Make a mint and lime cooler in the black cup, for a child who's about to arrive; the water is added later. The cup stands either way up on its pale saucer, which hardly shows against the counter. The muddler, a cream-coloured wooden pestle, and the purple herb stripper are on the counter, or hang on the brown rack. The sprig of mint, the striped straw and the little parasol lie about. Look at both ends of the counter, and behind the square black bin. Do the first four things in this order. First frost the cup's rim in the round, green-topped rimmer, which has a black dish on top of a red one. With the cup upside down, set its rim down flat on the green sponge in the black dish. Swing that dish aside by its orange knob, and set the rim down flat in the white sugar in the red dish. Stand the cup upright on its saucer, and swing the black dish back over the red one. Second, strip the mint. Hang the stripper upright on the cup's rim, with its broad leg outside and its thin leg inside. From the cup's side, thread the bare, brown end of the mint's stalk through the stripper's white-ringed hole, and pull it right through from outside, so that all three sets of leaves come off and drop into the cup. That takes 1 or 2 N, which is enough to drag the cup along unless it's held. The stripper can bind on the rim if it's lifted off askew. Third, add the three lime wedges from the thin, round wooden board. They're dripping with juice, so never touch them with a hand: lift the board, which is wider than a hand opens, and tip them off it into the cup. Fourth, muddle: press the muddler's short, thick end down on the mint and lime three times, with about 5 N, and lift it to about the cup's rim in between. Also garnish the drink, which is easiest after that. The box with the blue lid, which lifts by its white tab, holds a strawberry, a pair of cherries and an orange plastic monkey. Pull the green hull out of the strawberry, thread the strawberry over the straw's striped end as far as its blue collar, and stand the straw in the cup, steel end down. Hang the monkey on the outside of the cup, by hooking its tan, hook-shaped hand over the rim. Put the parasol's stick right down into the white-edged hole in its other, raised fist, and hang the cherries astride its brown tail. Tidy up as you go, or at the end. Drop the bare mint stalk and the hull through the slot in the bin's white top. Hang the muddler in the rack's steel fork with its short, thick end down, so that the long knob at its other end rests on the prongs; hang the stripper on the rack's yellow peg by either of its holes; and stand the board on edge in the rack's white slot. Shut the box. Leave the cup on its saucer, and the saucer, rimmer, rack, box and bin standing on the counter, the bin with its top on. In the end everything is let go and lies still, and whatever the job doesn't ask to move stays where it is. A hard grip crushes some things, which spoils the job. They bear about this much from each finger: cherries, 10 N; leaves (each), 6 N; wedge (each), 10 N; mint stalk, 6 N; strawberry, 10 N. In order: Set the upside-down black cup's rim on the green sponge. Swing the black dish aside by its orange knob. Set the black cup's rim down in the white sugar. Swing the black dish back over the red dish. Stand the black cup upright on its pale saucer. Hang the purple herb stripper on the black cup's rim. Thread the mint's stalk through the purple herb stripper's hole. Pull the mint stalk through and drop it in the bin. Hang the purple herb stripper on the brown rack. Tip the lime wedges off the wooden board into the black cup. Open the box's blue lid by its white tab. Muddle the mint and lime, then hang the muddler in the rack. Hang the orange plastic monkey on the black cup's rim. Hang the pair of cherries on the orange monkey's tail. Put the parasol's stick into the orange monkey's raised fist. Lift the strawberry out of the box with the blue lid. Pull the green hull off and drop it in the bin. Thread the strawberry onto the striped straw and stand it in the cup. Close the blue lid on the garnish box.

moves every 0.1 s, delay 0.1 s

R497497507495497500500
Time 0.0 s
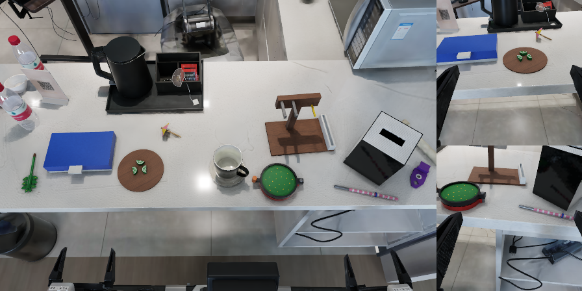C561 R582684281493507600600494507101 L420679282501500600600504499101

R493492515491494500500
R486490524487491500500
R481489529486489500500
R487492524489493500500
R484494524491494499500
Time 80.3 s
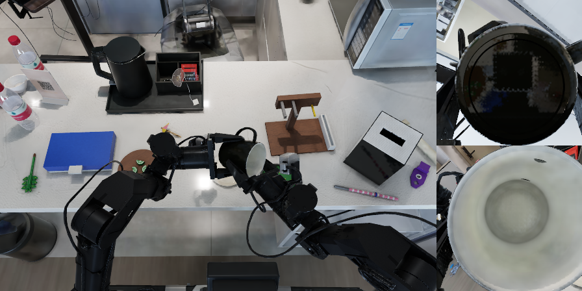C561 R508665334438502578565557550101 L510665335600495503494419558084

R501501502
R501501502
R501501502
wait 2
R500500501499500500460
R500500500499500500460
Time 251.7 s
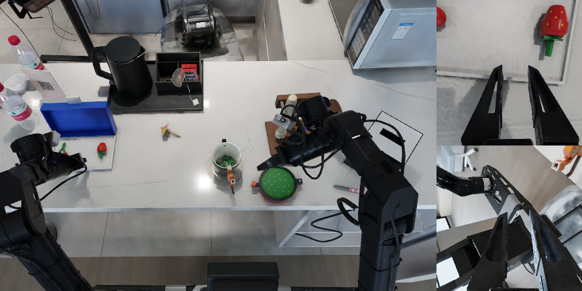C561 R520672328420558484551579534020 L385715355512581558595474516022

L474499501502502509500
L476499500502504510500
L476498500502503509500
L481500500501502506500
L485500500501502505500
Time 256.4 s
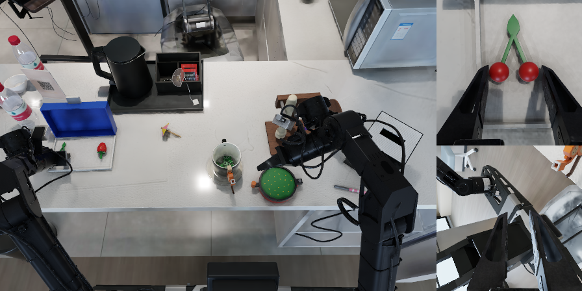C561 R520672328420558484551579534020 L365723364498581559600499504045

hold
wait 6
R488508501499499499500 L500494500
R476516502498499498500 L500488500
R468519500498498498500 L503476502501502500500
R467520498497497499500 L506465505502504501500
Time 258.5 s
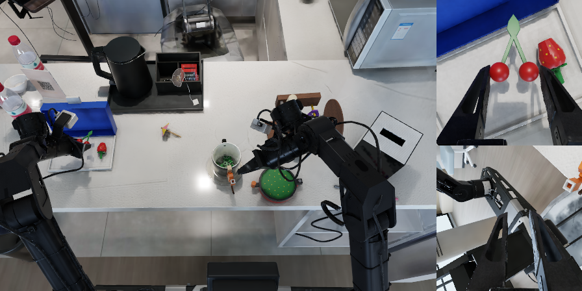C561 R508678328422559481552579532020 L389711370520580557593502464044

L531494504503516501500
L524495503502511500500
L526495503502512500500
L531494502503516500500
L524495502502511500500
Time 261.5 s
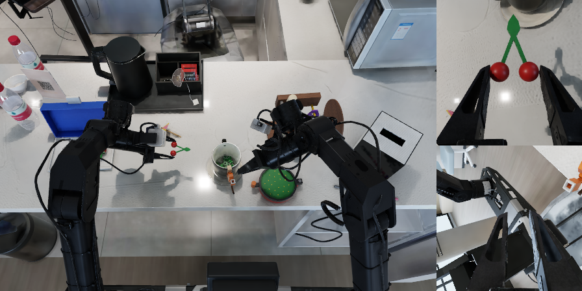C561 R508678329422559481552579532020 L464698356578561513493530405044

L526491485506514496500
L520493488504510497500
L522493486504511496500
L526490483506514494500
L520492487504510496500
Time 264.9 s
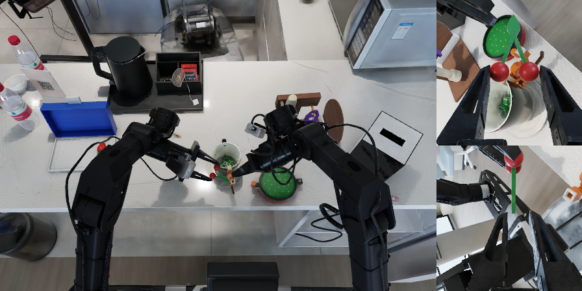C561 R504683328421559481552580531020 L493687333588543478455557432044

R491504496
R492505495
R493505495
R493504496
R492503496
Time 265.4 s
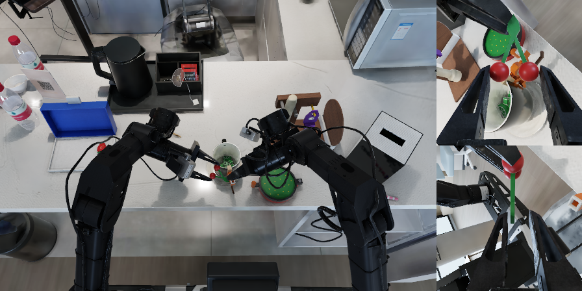C561 R501686327421558481551580532020 L493687333588543478455557432044

R493503496
R495502497
R498501498
R498500498
R498500498
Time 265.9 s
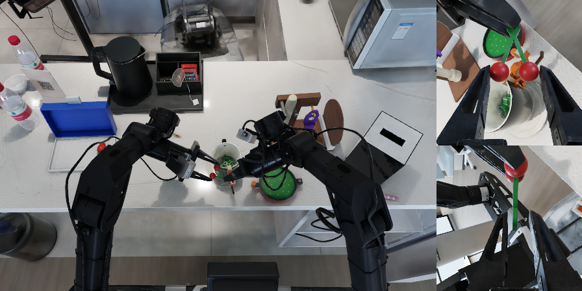C561 R499687327421558481551580532020 L493687333588543478455557432044

R499500498
R499500498
hold
R499500499500500500486
R500500499500500500486
R500500500500500500495
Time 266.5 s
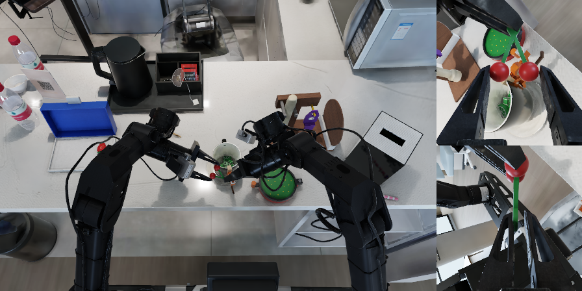C561 R499687326421558481551580532008 L493687333588543478455557432044

hold
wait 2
L500499500500500500506
L500499500500500500506
hold
hold
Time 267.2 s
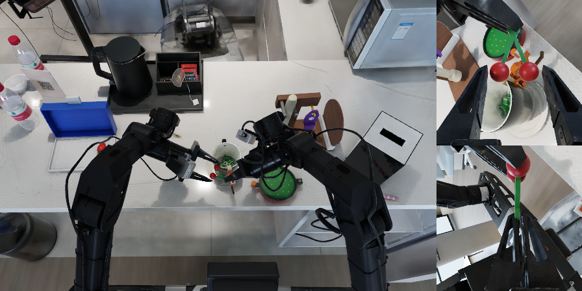C561 R499687326421558481551580532004 L493687333588543478455558432049

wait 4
L494498503
L488496505
R498503497494503499500 L478493508499499501500
R497507494489507499500 L471492510
R497510491487509499500 L473505518501496507500
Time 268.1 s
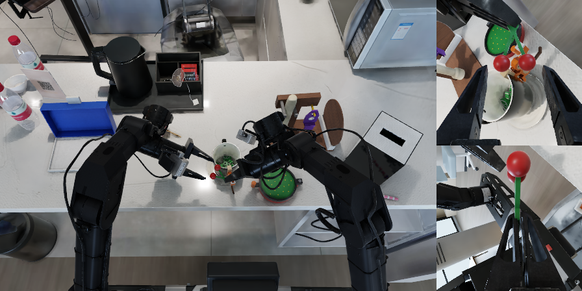C561 R499688326421558481553581525004 L488684334587543478454559433049

R497510488486509498500 L478521524503494513500
R498505491491505499500 L487520518503496510500
R499504491491505499500 L489521517503495509500
R500506490488509498500 L487526522505494513500
R500505491491506499500 L490519516503496509500
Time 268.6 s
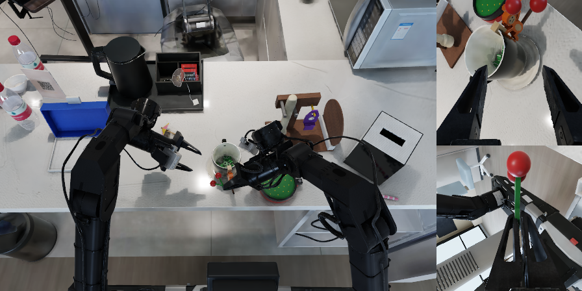C561 R498692322420557481558582499004 L479691343580559488449555433049

R500504490491506499500 L490518517503495508500
R501505490488509498500 L485523523505492512500
R501504491492505498500 L488517517504494509500
R502504492492506498500 L487516517504494508500
R503505491488510498500 L483519523505492511500
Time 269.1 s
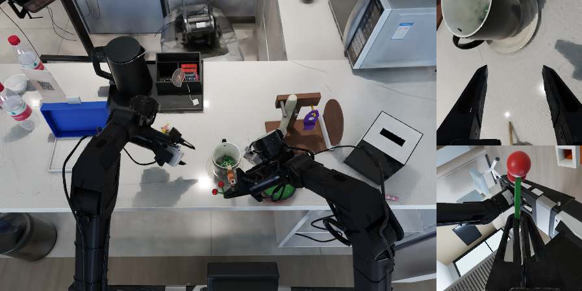C561 R498694318419556481559577476004 L473699352569572500447552433049

R502504492492506499500 L488515517503494508500
R503503492492506499500 L487515518503493508500
R503503492488510498500 L482517525506490511500
R503503493492506498500 L487511517504493507500
R503503494492506499500 L486511516504493507500
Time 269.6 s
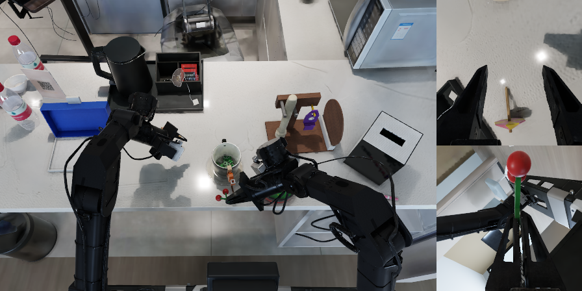C561 R500696315418555483556568453004 L466705362556581516447550431049

R504504495488510498500 L481514523506490510500
R506505495486512497500 L477514527507488510500
R506505498487512498500 L476513526506488510500
R504503499493507499500 L484509516504492506500
R504504500493507499500 L487507513503493505500
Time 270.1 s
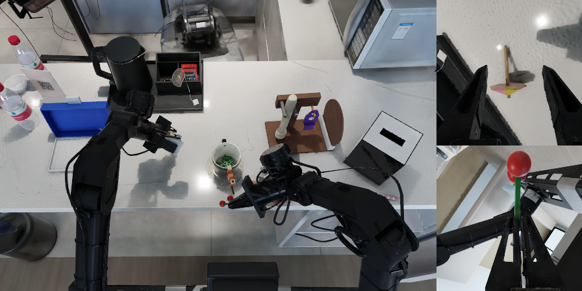C561 R501698313418555486548554431004 L457710373539586533451549428049

R504504502490510499500 L486506514504492506500
R505504501492508499500 L488505512503494504500
R505504502491509499500 L494504505501497502500
R505505505488512498500 L496504501
R506507506489512498500 L498503500
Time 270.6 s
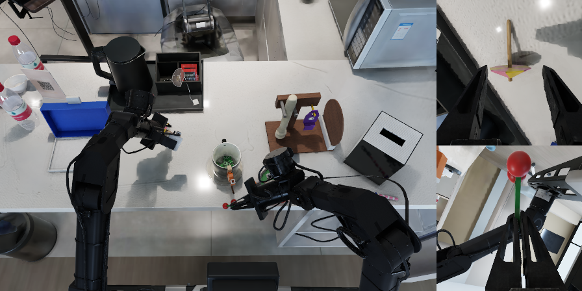C561 R503701314417555489537539416004 L453711378530587540454550427049

R505507506491510499500 L499503500
R504508505492508499500 L499503500
R503505504495505499500 L499502500
R503505504495505499500 L499502500
R503505506493507499500 L499502500
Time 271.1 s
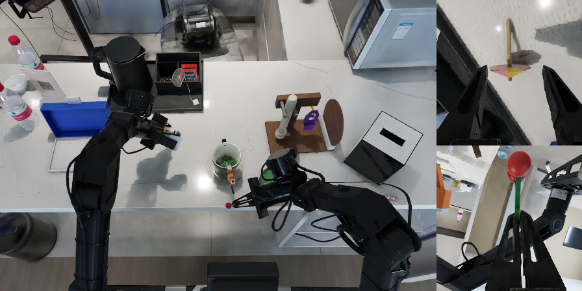C561 R504703316417555493525526407004 L453711378530587540454550426049

R503507507493508499500
R503506505495506499500
R502504502
R501501501
hold
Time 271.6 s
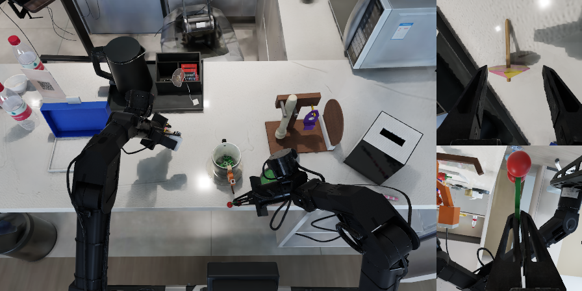C561 R505704317417556496517518403004 L453712378530587540454550426049

hold
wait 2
R501502504501499501500 L506511508500499500473
R500502508502498502500 L512523516500499500473
R500502508 L512524514500500500485
R500501508502499501500 L512527510
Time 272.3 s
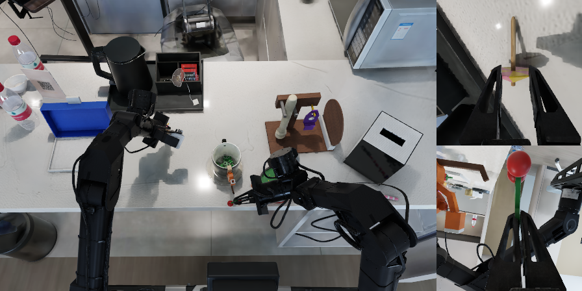C561 R505705319417555496517519403004 L454716382529586541456550425023

R500500508503499501500 L511524509
R500501508 L510518509
R499500506 L507512504
R498499505 L504505501
R499499504 L503502499
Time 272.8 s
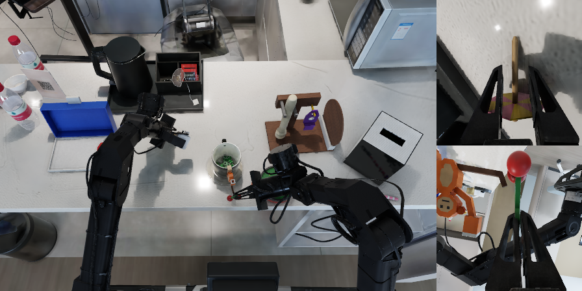C561 R505706323416555497518522404004 L457724386529587541456550425022

R499500505 L502501499
R499500505 L503501499
R499500505 L503501499
R499499504 L502501499
R499499504 L502501499
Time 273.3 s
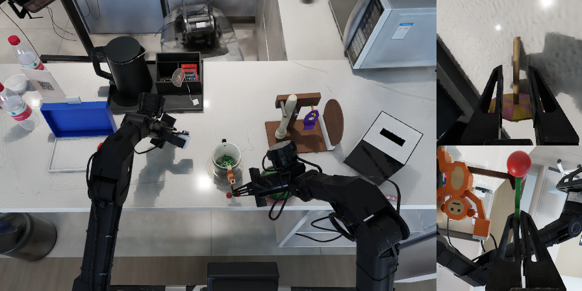C561 R505706325416555497518522404004 L457724386529586541456550426022

R499499505
R499500505
R499503504
R499505503
R499504502
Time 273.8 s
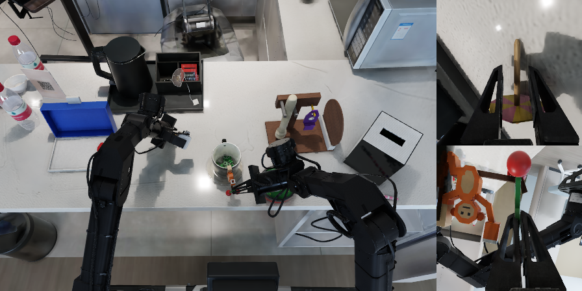C561 R505707327416555497518522404004 L457724386529586541456550426022

R499504502
R499504503
R499503502
hold
hold
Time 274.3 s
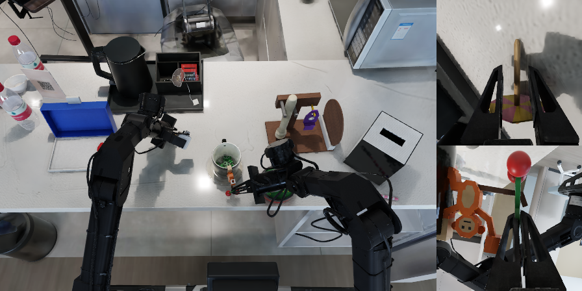C561 R504709327416555497518521404004 L457724386529586541456550426022

hold
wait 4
R500500500500500501511 L500500500500499500478
R500500500500500501511 L500500500500499500478
R501501500500500500507 L499498501500500500492
L498497501
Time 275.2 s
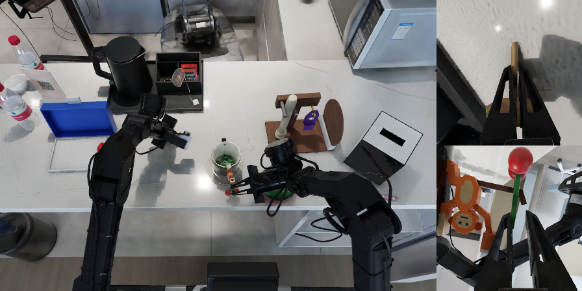C561 R504708328416554496518522404013 L458724386529587541456550426005

R506497500 L499498501
R510492500 L499498501
R514489501 L499497501
R513487501 L499498501
R511489501
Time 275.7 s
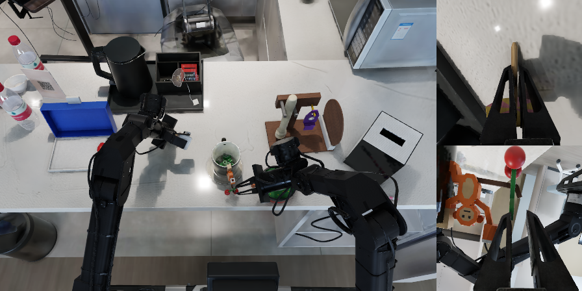C561 R508707328416554496518522404014 L458724386529587540456550425005

R506493500
R504494500
R505494500
R506493500
R506493500
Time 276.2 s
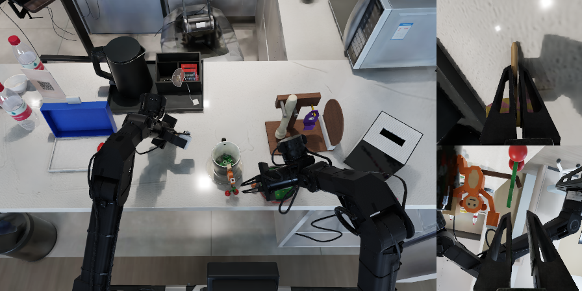C561 R512704328416554496518522404014 L458724386529587541456550425005

R506493500
R505494500
R503495500
R501497500
R500497500
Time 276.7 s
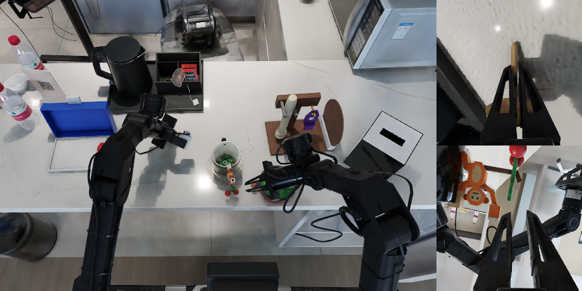C561 R514703328416554497518522404014 L458724386529587541456550425005

R499498499
R499498499
R499498499
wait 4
L500494500
L500487500
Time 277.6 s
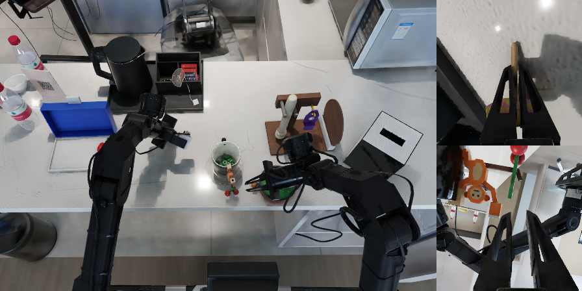C561 R514702328416554497518522404014 L458724386529587540456550425005

L502476500502501501496
L503466499503502502496
L511463495507506506496
L520464491510510510496
L527471484510512511496
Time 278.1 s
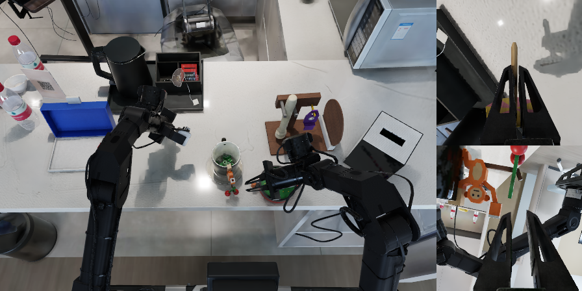C561 R514702328416554497518522404014 L458713384525587543448549430005

L527474483511511510496
L524476481511511510496
L524477480511511511496
L525477479511511511496
L526478478512511510496
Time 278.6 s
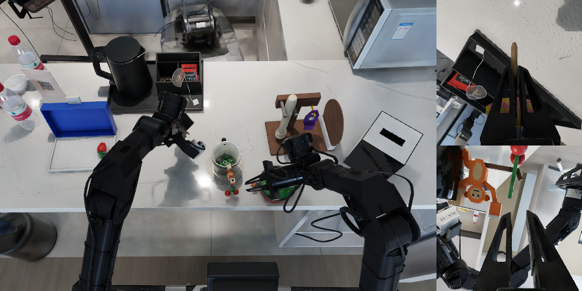C561 R514702328416554497518522404014 L468704378517583553429547448005

L526480477512510510496
L525481475512510510496
L526483475512511509496
L525484474511511509496
L520487478509508507496
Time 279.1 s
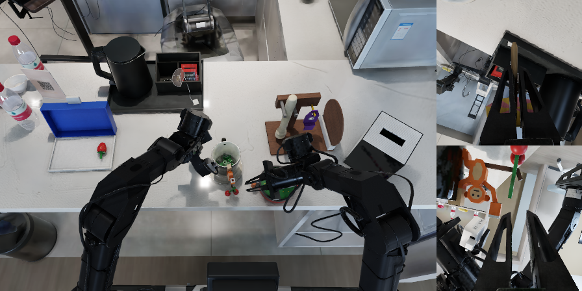C561 R514702328416554497518522404014 L480696367511573567411538474005

L516490482507506505496
L513493485506505505496
L512494486506505504496
L512494486505505504496
L511495486505504504496
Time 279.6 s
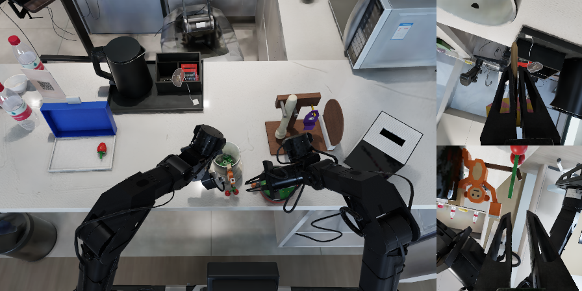C561 R514702328416554497518522404014 L487692359511566574406530487005

L511495486506504504496
L512496486505505504496
L512496486505505504496
L511495486505505504496
L511496485505505504496
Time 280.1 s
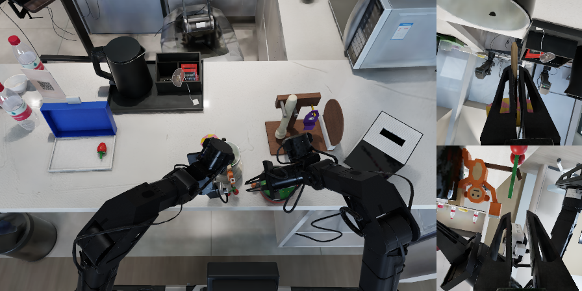C561 R514702328416554497518522404014 L491691354511560579403523496005

L511496485505504503496
L514497481507506505496
L516497477508507507496
L518499473507508507496
L517499474507508506496
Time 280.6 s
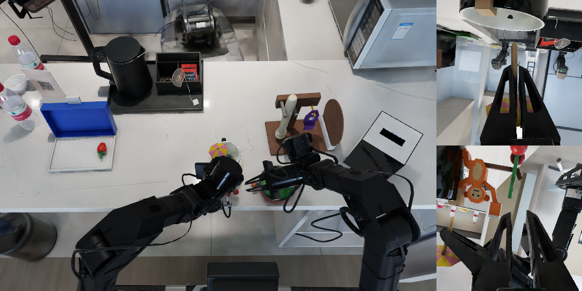C561 R514702328416554497518522404014 L497689345513552584401512507005

L514500478506506505496
L510500483504504504496
L508500487503504504496
L507500489503503503496
L506500490503503502496
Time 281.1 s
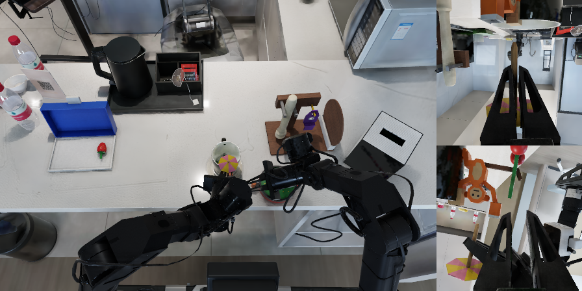C561 R514702328416554497518522404014 L502690337515547587401502516005

L506501490502503502496
L505501491502502502496
L505500492502502502496
L505501492502502502496
L504501493
